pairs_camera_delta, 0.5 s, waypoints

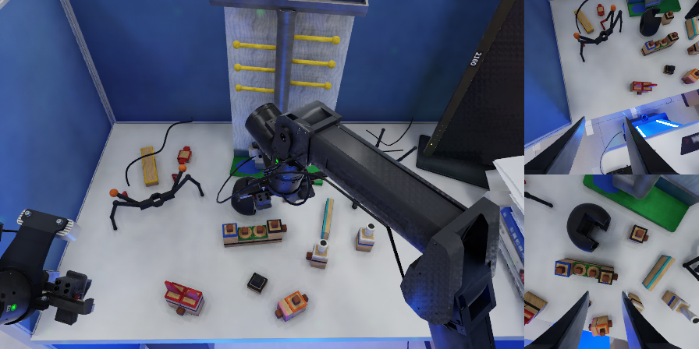R 31 55 709, -9 46 88, 96 -21 21, 42. L -274 151 508, 14 11 98, 97 20 -16, 50. Camera 703, 1 -65 -76

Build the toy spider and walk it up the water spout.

R: position x=+95 y=-6 z=+47 rotation rx=+0.9 ry=+15.8 rz=+18.3 grip=-1 | L: position x=+0 y=+0 z=+0 rotation rx=+0.1 ry=+0.0 rz=+0.0 grip=+1
